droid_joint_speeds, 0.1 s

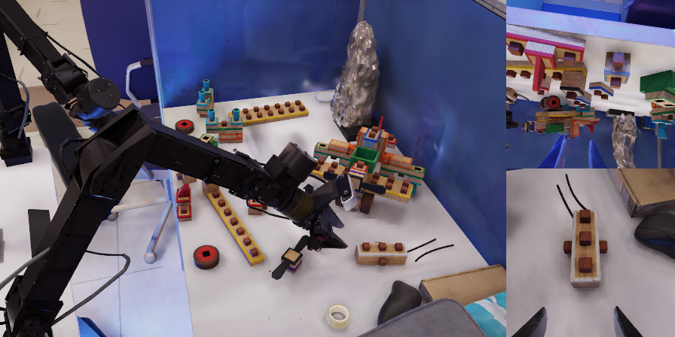R joints 6 125 86 -4 25 21, 569 -306 67, 70 -33 -63, -42 -91 1, 50. L joints -53 90 54 -13 -31 143, 297 25 119, 70 -20 -69, 15 98 -13, 20. Camera 161 -819 740, 31 71 -63, 92 -40 0

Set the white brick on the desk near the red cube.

[-0.04, 0.08, 0.04, 0.05, -0.01, -0.01, 0.43, 0.00, 0.00, 0.00, 0.00, 0.00, 0.00, 0.77]
